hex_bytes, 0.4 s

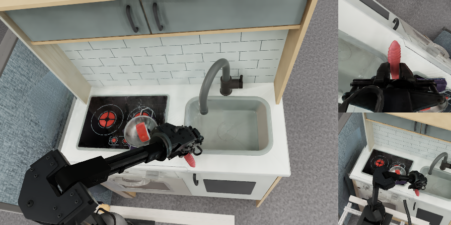R -80 646 228, -13 98 16, -88 -4 -48, 17. Camera 764, -16 87 47, 98 19 0

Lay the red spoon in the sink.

80080080A7F8800803FFF
